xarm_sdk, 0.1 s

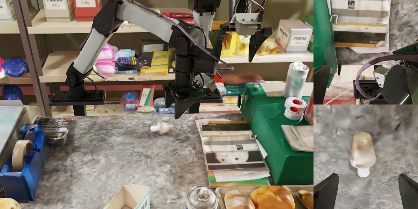R 200 122 93, 3 4 -100, 94 33 4, 68. L 270 272 316, 45 1 -89, -2 -100 -2, 87. Camera 1034 5 700, -82 6 -57, 6 100 2
right.set_servo_cartesian([199.7, 121.8, 93.2, 177.5, -1.5, 109.2])
right.set_gripper_position(667)
left.set_servo_cartesian([270.2, 272.5, 315.9, -178.9, -26.8, -1.5])
left.set_gripper_position(850)

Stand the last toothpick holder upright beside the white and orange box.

right.set_servo_cartesian([198.9, 104.0, 82.6, 180.5, 2.8, 110.3])
right.set_gripper_position(677)
left.set_servo_cartesian([270.1, 272.4, 316.0, -178.9, -26.8, -1.5])
